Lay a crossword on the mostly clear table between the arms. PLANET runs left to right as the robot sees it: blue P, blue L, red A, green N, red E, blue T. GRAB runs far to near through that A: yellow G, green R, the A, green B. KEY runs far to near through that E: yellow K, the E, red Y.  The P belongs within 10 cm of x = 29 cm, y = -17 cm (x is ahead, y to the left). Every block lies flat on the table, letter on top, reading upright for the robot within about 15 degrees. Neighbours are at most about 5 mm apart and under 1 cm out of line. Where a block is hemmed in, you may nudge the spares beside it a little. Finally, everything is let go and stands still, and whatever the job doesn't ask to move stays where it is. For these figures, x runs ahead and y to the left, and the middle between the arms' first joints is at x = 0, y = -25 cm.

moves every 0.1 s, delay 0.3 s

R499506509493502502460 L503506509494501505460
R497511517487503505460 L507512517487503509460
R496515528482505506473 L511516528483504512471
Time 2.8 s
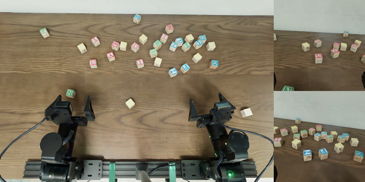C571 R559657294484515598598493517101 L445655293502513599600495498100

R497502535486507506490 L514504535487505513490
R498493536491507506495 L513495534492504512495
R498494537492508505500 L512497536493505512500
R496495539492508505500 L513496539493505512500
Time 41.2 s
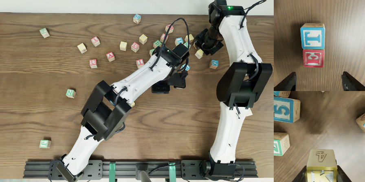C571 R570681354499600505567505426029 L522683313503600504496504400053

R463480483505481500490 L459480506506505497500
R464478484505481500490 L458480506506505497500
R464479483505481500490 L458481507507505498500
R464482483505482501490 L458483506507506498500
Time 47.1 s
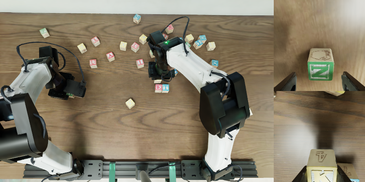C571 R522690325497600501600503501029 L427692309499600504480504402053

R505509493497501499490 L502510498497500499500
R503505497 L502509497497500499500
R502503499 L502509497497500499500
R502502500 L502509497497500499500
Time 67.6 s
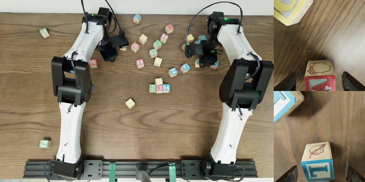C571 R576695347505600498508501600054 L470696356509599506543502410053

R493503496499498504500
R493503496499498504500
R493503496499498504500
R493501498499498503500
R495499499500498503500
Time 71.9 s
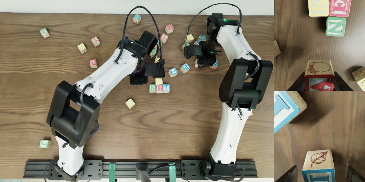C571 R574696347502600498506502600054 L506679320516598509504509400029

L506514488499504500490
L504513488498504501490
L503509490498504501490
L502508493499503500490
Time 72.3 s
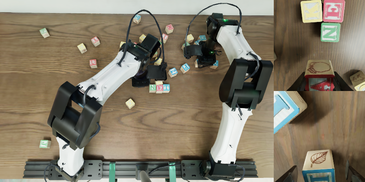C571 R574696347502600498506502600054 L508681318516598509502509400029

L501508493499503500490
L501508493498503501490
L501507493498503501490
L501506494
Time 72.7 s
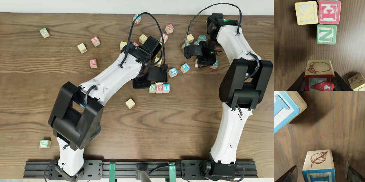C571 R574696347502600498506502600054 L509682317516598509501509400029

L500506495
L501504497
L501502499
hold
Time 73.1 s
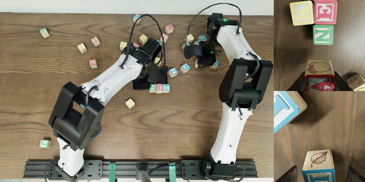C571 R574696347502600498506502600054 L509683316515599507499508400029

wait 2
L501511500498499501490
L502519500497499502490
L502523500497499502490
L502527498496499503490
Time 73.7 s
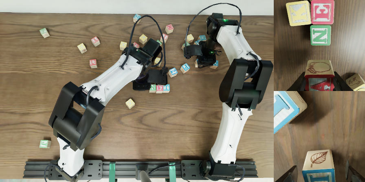C571 R574696347502600498506502600054 L509683316516598507498508400029

L501525498495499503490
L501522498495498503490
L502519499496498503490
L503516500497498502490
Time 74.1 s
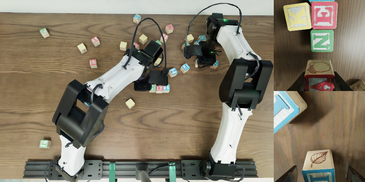C571 R574696347502600498506502600054 L510688316515599506498506400029

L504511502
L505510503
L507509504
L508508504
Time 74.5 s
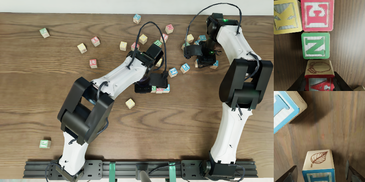C571 R574696347502600498506502600054 L510692314513599503497503400029

L507506504
L506504506
L505502507
L504502507
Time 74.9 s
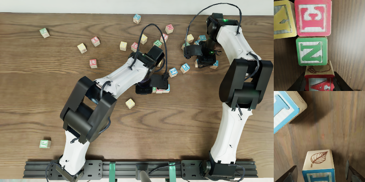C571 R574696347502600498506502600054 L511694314512599501497502400029

L504502507
L504502507
L503502505
L501501503
L501500502
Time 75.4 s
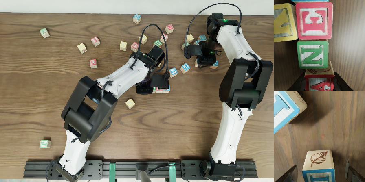C571 R574696347502600498506502600054 L512694315512599502498502400029

hold
hold
hold
hold
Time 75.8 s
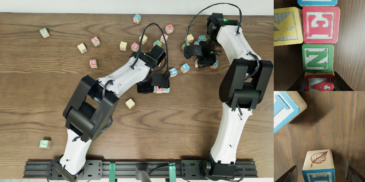C571 R574696347502600498506502600054 L513694315513599502499502400029

R500500500500500500467 L499501500500500501518
R500500500500500500467 L499501500500500501518
R500500500500500500485 L499500500500500501512
R500502499499500500492
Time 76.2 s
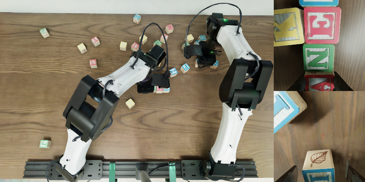C571 R574696347502600498506502600036 L513694315513599502499502400034

R500502499499500500492
R500502500500500500492
R500487501502500500490 L499488499501500500500
R500472499504500500490 L499476500503500498500
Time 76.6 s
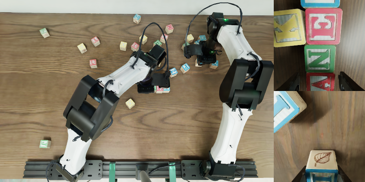C571 R574695347502600499506501600030 L513694316512599503499503400045

R500456502508500499490 L501464501505500496500
R500445502510500499490 L502452503508500494500
R500462500507500499490 L496449512510496491508
R500483500 L488454520510492490508
R493496495 L477468526507490491500
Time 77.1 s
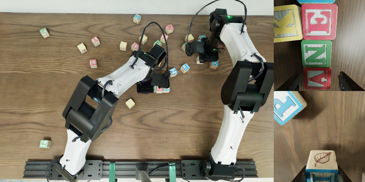C571 R574685348502600506506494600030 L512690315512599503499503400045

R486498491498500501490 L468479532505488492500
R481495488 L466485531504489492500
R469493486499499501490 L469487529504491492500
R460494483 L471488527504492491500
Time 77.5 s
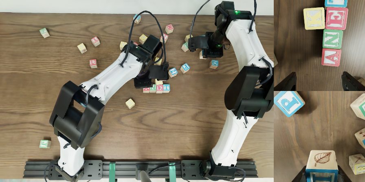C571 R574680347502600509506491599030 L507681322518598512508511401053

R456497480499498501490 L470489527504493491500
R468499486 L479490518503496493500
R470500487 L479491518502497493500
R468500486 L478492522503497493500
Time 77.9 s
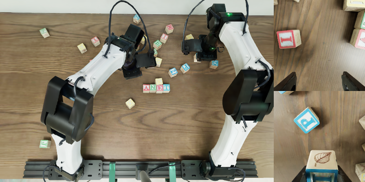C571 R563678341501600507504493600030 L497680333522596518521513403053

R460500482499500501490 L473492529504495492500
R468498487 L479494524503496493500
R469499487 L480497522502497493500
R468500485 L480498525503497492500
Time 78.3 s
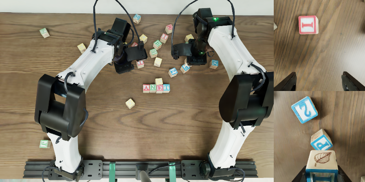C571 R552678337501600506503494600030 L489678340526594522529514405053

R460500482 L474497531503495492500
R469499487500500501490 L479497523503496493500
R470500487 L479497523503496493500
R469500485 L479496525503497492500
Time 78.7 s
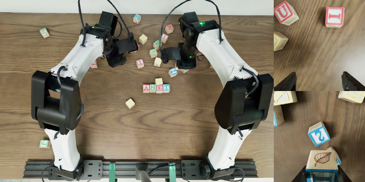C571 R542678332500600505502495600030 L481678347529592525536514408053

R461500481500500501490 L473496530503495491500
R468500485 L478497522502496493500
R470500486 L478497521502497493500
R468500485 L479496524502497492500
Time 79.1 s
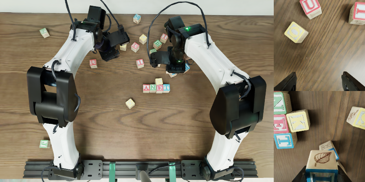C571 R531678327500600505502495600030 L474678356532590529543513411053

R461500482499500501490 L474497528502495491500
R469500486 L477499519501496493500
R470502487 L477502519501496492500
R469503488 L479503520501496492500
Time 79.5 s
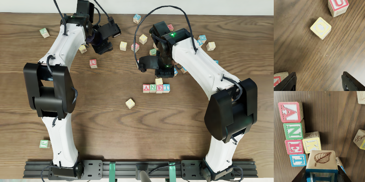C571 R520678322499600505501495600030 L467678364535587533549513414053

R465504486 L477504522501495491500
R467505488 L477505518500495492500
R474509492499501500490 L481506514500495492500
R479513496 L486505511500496492500
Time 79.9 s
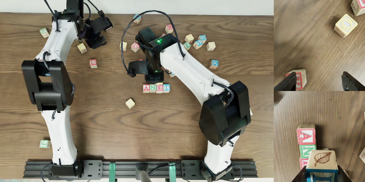C571 R511678317498600505500495600030 L459679372538585537554512417053

R483516498499500500490 L490505509500497493500
R484517499 L491504509501497493500
R486516498 L491503508501497494500
R488518496 L491502508502497494500
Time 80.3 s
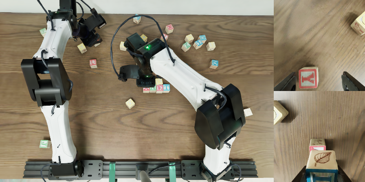C571 R505678314497600505501495600030 L455683375540583538559508419053

R489519496497499499490 L490501508502497495500
R490520495497499498490 L490502507501498495500
R490519495497499498490 L491502506501498495500
R492517496497499498490 L492501504501498496500
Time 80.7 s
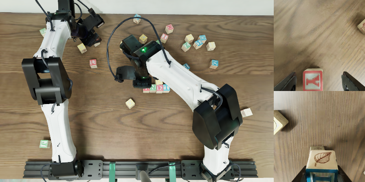C571 R502679314496600506501494600030 L453684377542582539561507421053

R494516497 L494499502501499497500
R495514499 L495499502501499497500
R495514499 L495499501501500497500
R495514499 L495499501501500497500
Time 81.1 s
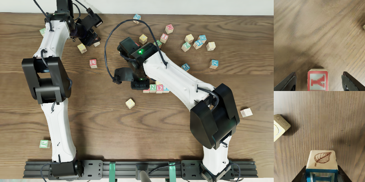C571 R501681313497600505501495600030 L452685378543581540562506422053

R495513499 L495500501
R495510500 L497500500
R496503501
R497499503
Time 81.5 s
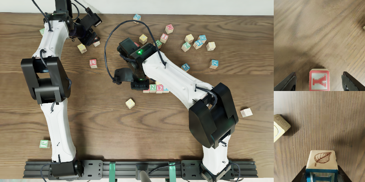C571 R501683313498600503500497600030 L451685379544580541563505422053

R497497503
R498499501
R500500500
hold
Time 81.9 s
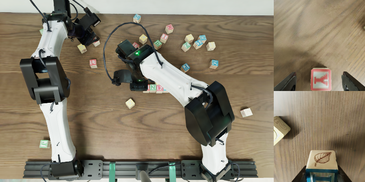C571 R500684313498600503500497600030 L451685379545579541563504422053

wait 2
R501511500498500499490 L500509500499500501500
R501520501496500498490 L500516500
R502523501495500498490 L500520499497500501500
R503520501496500498490 L500521496496500501500
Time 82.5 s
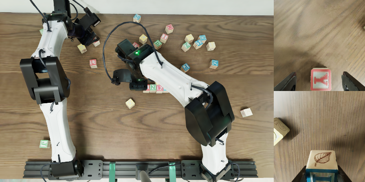C571 R499684313498600504500496600030 L451685379545579541563505422053

R502513502 L500519496496500501500
R503509503 L500514496497500501500
R505509501498500500490 L500512497
R507510498497500499490 L500510497
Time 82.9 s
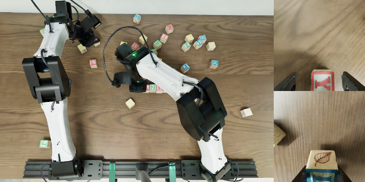C571 R499692313501600500500500600030 L451690379545580540563503422053

R509511497496500498490 L500512496
R511510497497500499490 L500515494497500501500
R512508497 L500515493496500501500
R514507497497500499490 L500514493496500501500
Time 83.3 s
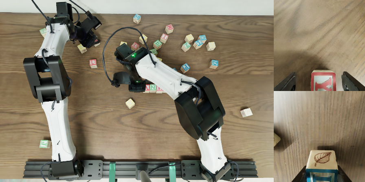C571 R499693314501600500500500600030 L451691380545580540563504422053

R515506496497500499490 L500511494497500501500
R513504497 L500509495497500501500
R512503496 L500509494497500501500
R510502497 L500508495
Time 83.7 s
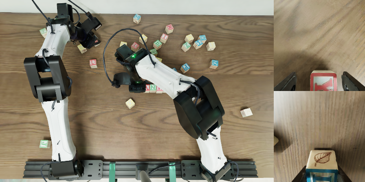C571 R500695314501600500500500600030 L451692380545580540563503422053

R510502497 L500508495
R510501498 L500506496
R508500498 L500504497
R506499499 L500503498
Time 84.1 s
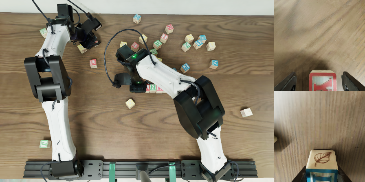C571 R501696313502600499500501600030 L451693379545580539563503422053

R505499498
R503499499
R502499499
R502499500
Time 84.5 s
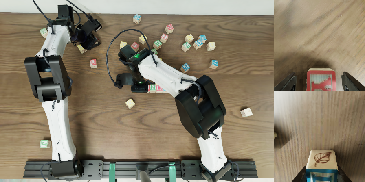C571 R502696313501600498499502600030 L450695378544581538563502422053

hold
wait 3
R499499500500500500519 L500499500501500500467
R499499500500500500519 L500499500501500500467
R499498501500500500512 L501499500500500500484
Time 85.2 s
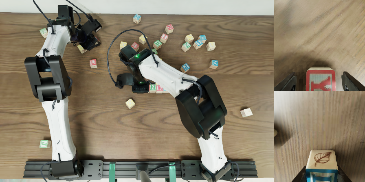C571 R502696313501600497500503600030 L450695378544581538563502422053

R498498502 L501498500501500500492
R498498502 L500498501501500500492
R498498502 L500498500500500500492
R498486503503500502500 L500483500502500501490
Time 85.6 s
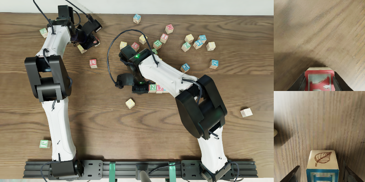C571 R503696313501600497500503600047 L450695378544581537563502422029

R497473503504500503500 L500467500504500501490
R497460503506500505500 L499452501506500501490
R496452505509500507500 L499436503509500501490
R499457517510496506500 L499435501508493502490
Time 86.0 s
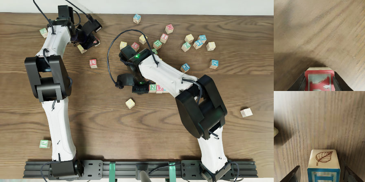C571 R503695312502600497500504600047 L451695378544582537563501422029

R505467526509492503500 L499442498505487502490
R510481537508491501500 L498458492502483502490
R513488543507490500500 L501473489500482501490
R513496544506490499500 L502481486498483500490
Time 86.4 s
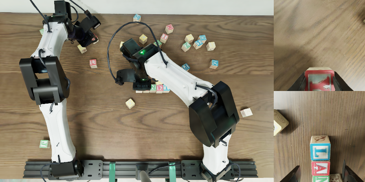C571 R503682315496600505497495600047 L449684376541581541566505425029

R509505532503491498500 L502481491499487500490
R509510530501491497500 L500478492501486500490
R509509534502491498500 L500476492502485500490
R511508542504491499500 L501475488502484500490
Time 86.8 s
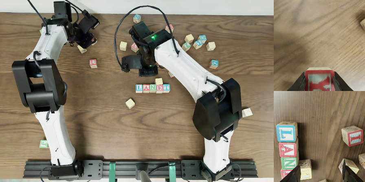C571 R508677329494599513491486599047 L449683370533584542576502435029

R510508531502492499500 L502474494503487500490
R509511530502492498500 L501476493503487500490
R508513533503491498500 L501478492503486500490
R510516540503491498500 L501479488502484500490
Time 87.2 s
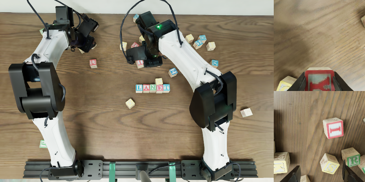C571 R513677340494598516484483597047 L449682366527585544584502445029

R510516530501493498500 L501477494503487500490
R510523529502492498500 L500477492503485500490
R508528530504490498500 L499478488504482500490
R505527525503490498500 L500479488504483500490
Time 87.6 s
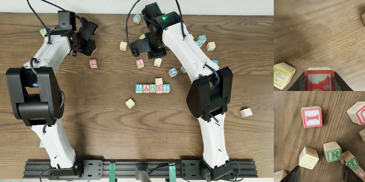C571 R517679351494598520477480595047 L449682361521587546590502456029

R503522515501493498500 L500478486504480500490
R500513508501496499500 L499479484505478500490
R496507506 L498480480505475499490
R496507504 L497480479506473499490
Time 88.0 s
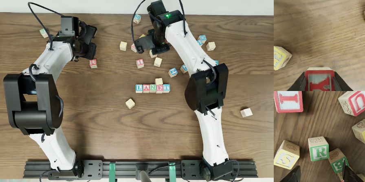C571 R520685357494598521470478593047 L449681355513587548595503469029

R497508503 L496480479507472499490
R497508503 L495481479507472499490
R498508501 L495482479508472498490
R498507501 L494482479509472498490
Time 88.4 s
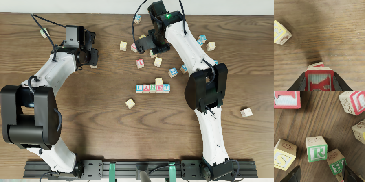C571 R520684359494597523468476592047 L450681346502586551599503490029

R498505500 L494484479510472498490
R498503500 L495486479511472498490
L494496483512472498490
L494506486513472498490
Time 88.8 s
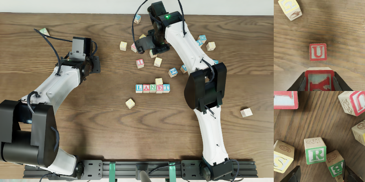C571 R520686359494597522468477592047 L450680336491584553599503514029

L493513492508478499490
L493513497503485500490
L494512503501490501490
L496513503500494502490
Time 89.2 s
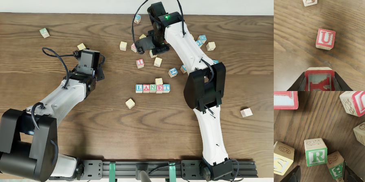C571 R520687359494597522468477592047 L450684329479580556594499535029

L498508503500496502490
L498505503501497501490
L499504503501497501490
L499505503
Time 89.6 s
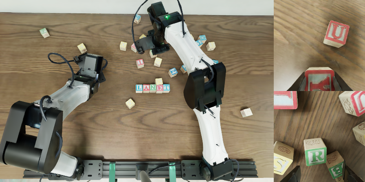C571 R520686359494597523468477592047 L448690329476581553591501541029

L499506503500498501490
L499506503
L499505503500498501490
L499502503
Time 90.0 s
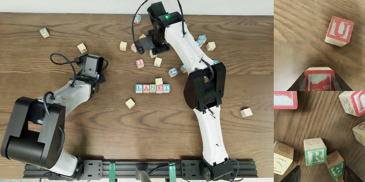C571 R520686359494597523468477592047 L448692329475582552591501541029

L499499503
L499497504502498501490
L499496504502498501490
L500496504502498501490
